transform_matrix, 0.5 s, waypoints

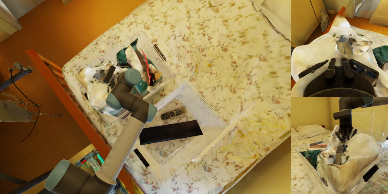R 427 493 318, -40 36 -84, 83 53 -17, 14. Camera 474 206 1301, 8 11 -99, 81 -58 0
matrix: -0.383 0.831 -0.404 0.427 0.771 0.529 0.356 0.493 0.509 -0.175 -0.843 0.318; gripper: 0.014

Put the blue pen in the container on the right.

matrix: -0.384 0.830 -0.404 0.435 0.770 0.529 0.356 0.471 0.509 -0.174 -0.843 0.329; gripper: 0.000
